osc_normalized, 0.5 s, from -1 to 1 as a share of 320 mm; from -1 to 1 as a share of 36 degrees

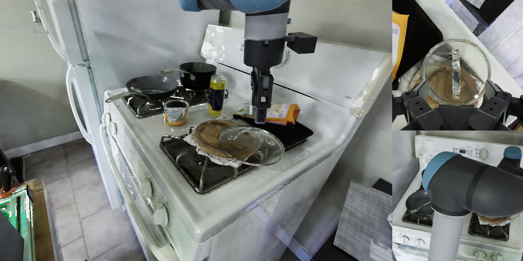R 606 -98 153, 10 -10 -99, -68 -73 1, 84. Camera 256 -346 350, 49 68 -54, 83 -55 5

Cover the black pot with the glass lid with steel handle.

[0.006, 0.000, -0.093, -0.005, -0.001, 0.020, -0.05]
